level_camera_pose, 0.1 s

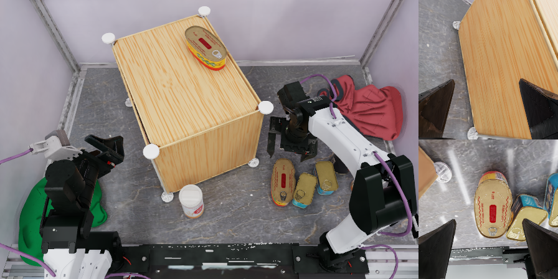R 205 847 434, -1 98 20, 99 4 -14, 84. L -289 707 395, -4 20 98, 82 -56 14, 84. Camera 961, -3 86 50, 100 3 0
R551712358499598520599504486084 L428677349496520598582444514084

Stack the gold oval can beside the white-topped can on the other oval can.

R552715358502599516599500486084
